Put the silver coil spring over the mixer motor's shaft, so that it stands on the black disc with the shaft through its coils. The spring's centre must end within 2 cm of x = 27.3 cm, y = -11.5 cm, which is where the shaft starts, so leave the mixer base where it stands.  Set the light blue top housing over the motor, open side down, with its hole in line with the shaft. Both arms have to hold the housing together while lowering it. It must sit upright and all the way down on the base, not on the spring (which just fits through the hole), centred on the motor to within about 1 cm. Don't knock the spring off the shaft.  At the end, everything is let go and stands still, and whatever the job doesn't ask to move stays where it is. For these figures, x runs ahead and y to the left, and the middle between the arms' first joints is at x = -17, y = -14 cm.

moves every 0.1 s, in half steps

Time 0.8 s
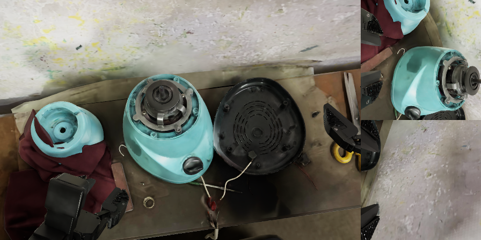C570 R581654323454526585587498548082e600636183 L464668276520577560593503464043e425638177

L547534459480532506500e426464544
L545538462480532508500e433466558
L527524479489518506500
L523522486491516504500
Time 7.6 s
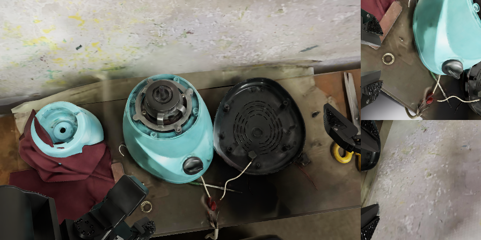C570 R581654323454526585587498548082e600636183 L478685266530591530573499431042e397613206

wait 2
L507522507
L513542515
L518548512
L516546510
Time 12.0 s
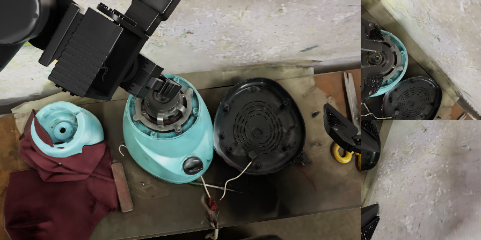C570 R581654323454526585587498548082e600636183 L492639321528591531578498438023e418587259

L503496507e500482502
L502496502e496482499
L497498504
L498500502
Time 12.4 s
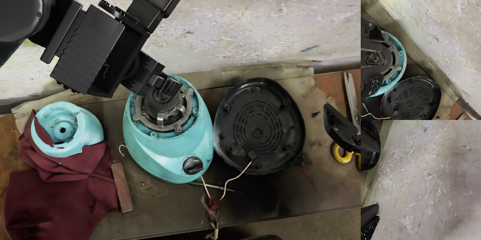C570 R581654323454526585587498548082e600636183 L492639322528591532578498438023e418585259

hold
hold
L502510500
L504522499
L505534497
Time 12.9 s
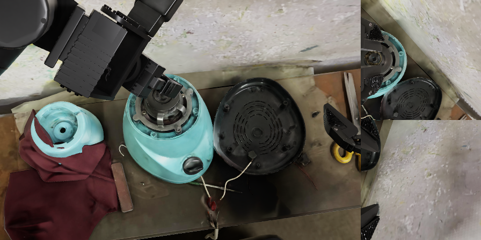C570 R581654323454526585587498548082e600636183 L492642322527591532578498438023e417587259

L502536498
L502534498e495506495
L502530498e493500494
L496522499
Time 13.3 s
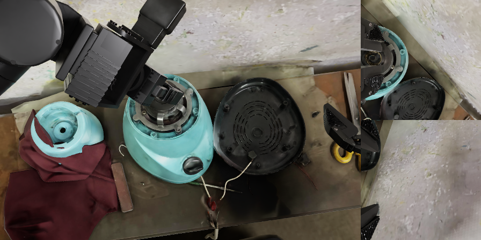C570 R581654323454526585587498548082e600636183 L493648322528591532578498438023e417589258

L498516500
L500510498500500500517
L500506498500500500517
L500502500500500500514
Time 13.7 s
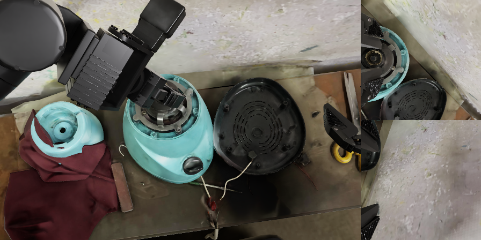C570 R581654323454526585587498548082e600636183 L493650322528591532578498438033e417590258

L500500500500500500506
hold
hold
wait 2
L500470500500502500500
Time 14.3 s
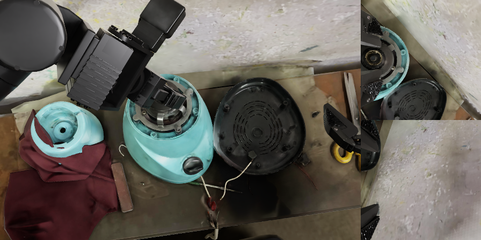C570 R581654323454526585587498548082e600636183 L493649321528591531578498438039e416589258

L500440500500504500500
L475420503502508500500
L455418501502510498500e475436485
L434450501502506498500e461458470
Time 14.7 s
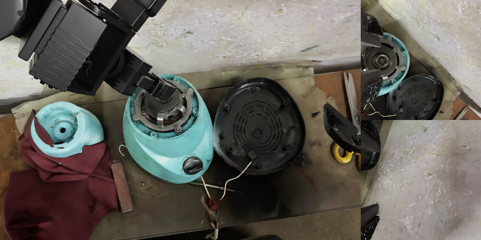C570 R581654323454526585587498548082e600636183 L489637320531590529574496433039e414581257

L422484500504504501500
L424506493502506500500
L456504497
L458506497500504500500e475490472
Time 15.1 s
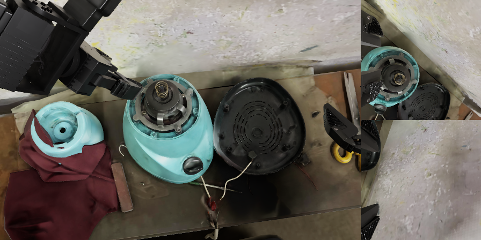C570 R581654323454526585587498548082e600636183 L475635320532590529572497430039e407581250

L446512493498506500500e467488461
L421512498502504502500
L454508497
L454510495502502500500
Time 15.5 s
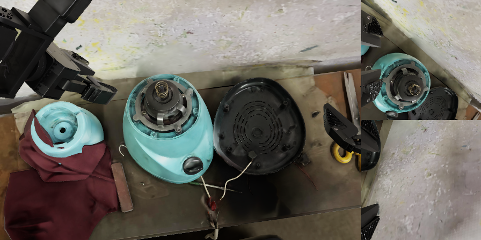C570 R581654323454526585587498548082e600636183 L464637319533590529570497429039e402580243

L442512492500506498500e469480451
L422516494500504500500e465476442
L450510496
L454510497500504502500
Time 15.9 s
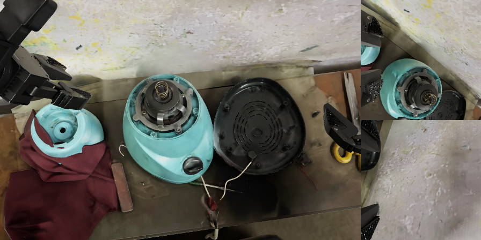C570 R581654323454526585587498548082e600636183 L453640318535590527567496426039e396578234

L444510495500508500500
L422514494502504500500
L454510495
L454512495500502500500
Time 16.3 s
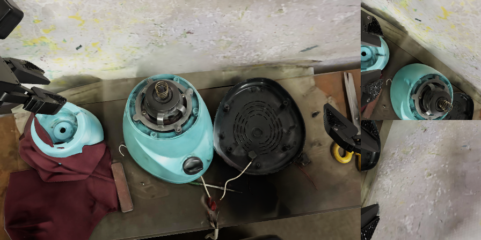C570 R581654323454526585587498548082e600636183 L442642317537589526564496423039e393577226

L444510495500506500500
L422516494500504500500
L452510496
L452512496500502500500
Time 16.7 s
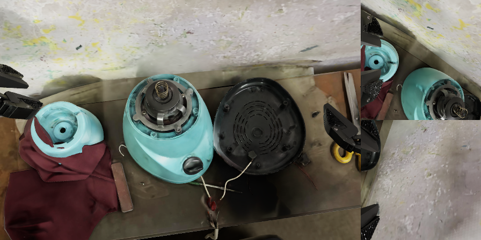C570 R581654323454526585587498548082e600636183 L431644316538589525562496422039e391578221

L444512497500506500500
L422516494500504500500
L452512496
L465532499500502500500
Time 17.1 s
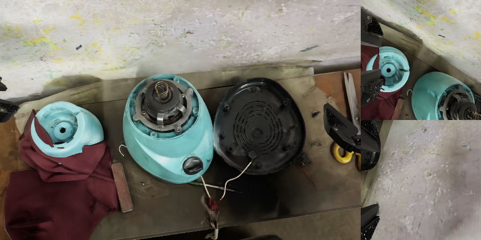C570 R581654323454526585587498548082e600636183 L420646315539589524559496419039e390578217

L471552504500508500500
L463560503498506500500
L480536500
L502530502
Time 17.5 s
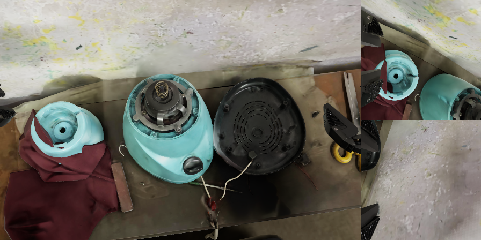C570 R581654323454526585587498548082e600636183 L414655316540589523556496417039e390581218

L515532507500504500500
L515534505
L511528504
L507522506498502498500
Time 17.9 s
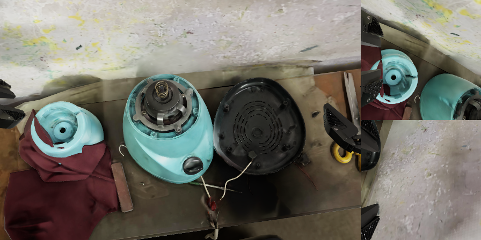C570 R581654323454526585587498548082e600636183 L416660317540589523554497416039e391583220

L509518504
L506518501
L508516502
L505514503500502500500
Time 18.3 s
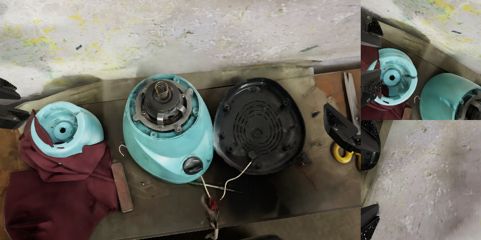C570 R581654323454526585587498548082e600636183 L418663318542588522553496415039e392584221

L507514504
L504512503e504514503
L502508500e502512500
hold
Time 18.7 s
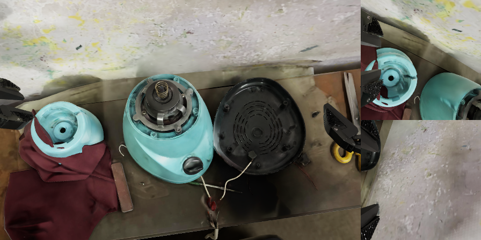C570 R581654323454526585587498548082e600636183 L419665318542588521552496415039e392586222

hold
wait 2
L511522508
L521546515
Re537480497 L528556512
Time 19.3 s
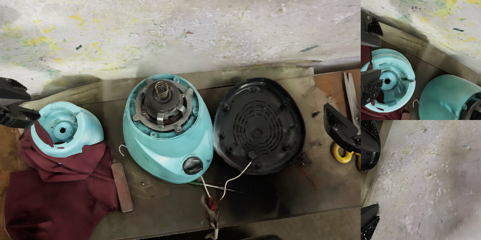C570 R581653323454526585588498548082e601636183 L421670320541588522553496415039e393588225

Re550472496 L527554510
R499506496 L521546508
R498506498 L519540508
Re533480501 L513530505
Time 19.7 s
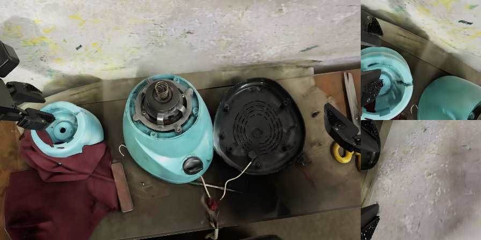C570 R581653323454526585588498548082e607632183 L425679322542588521553496415039e395591228

Re541474500 L511522504
R497506495 L505512503500500500460
R498504498 L504504501500500500460
R498502500 L502500500500500500470
